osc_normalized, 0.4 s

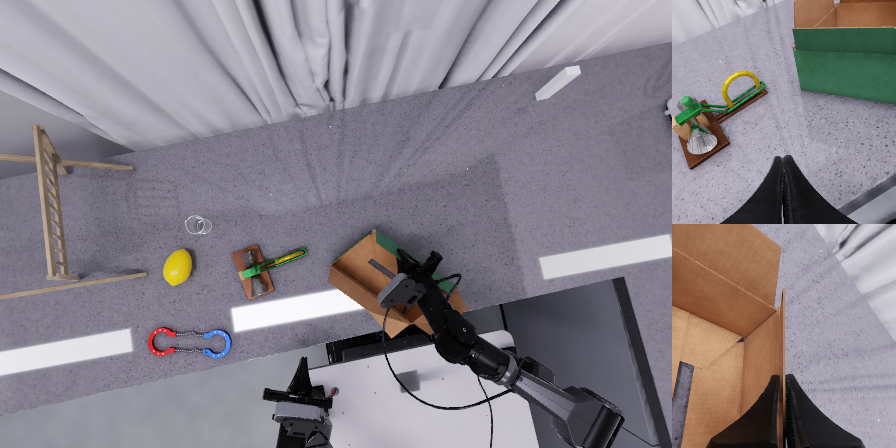R 384 -15 138, 73 18 -66, 60 -64 49, 3. L 197 252 159, 80 -25 -55, -42 -88 -22, 0. Camera 430 129 867, 8 -1 -100, -20 -98 0

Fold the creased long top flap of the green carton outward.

[0.042, 0.040, 0.010, 0.005, -0.020, -0.146, 1.00, 0.106, -0.069, 0.017, -0.131, 0.093, 0.164, 0.70]
